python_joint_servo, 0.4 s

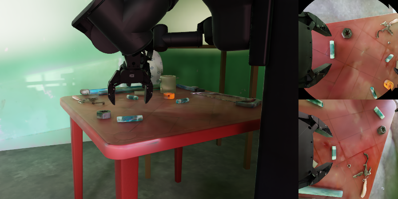R joints -47 -35 49 -76 13 30 76, 538 -180 53, 3 34 -94, 100 -7 0, 101. L joints -15 48 -30 -129 95 84 48, 294 148 55, 25 -23 -94, -68 -73 0, 108. Camera -271 818 257, 57 -80 -20, -81 -58 0
right.servo_j([-0.814, -0.611, 0.860, -1.333, 0.224, 0.517, 1.319])
right.gripper.move(0.101)
left.servo_j([-0.259, 0.836, -0.515, -2.249, 1.653, 1.468, 0.845])
left.gripper.move(0.108)

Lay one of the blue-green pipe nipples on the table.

right.servo_j([-0.828, -0.527, 0.880, -1.119, 0.236, 0.387, 1.253])
